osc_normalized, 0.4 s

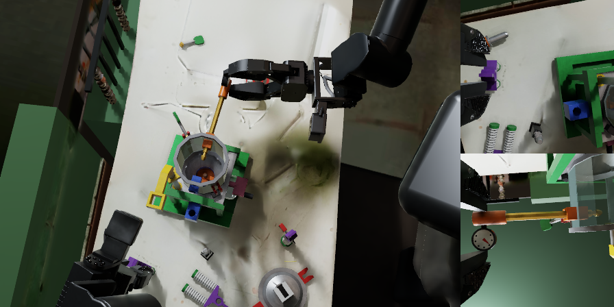R 422 -226 188, 97 24 -2, 4 -5 100, 52. L 511 178 116, -3 -25 -97, -99 16 -1, 21. Camera 304 198 1105, 8 -29 -96, -97 -26 0

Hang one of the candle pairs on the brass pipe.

[0.000, 0.000, 0.000, 0.000, 0.000, 0.000, 0.08, -0.002, -0.012, -0.049, 0.000, 0.000, 0.000, 0.51]
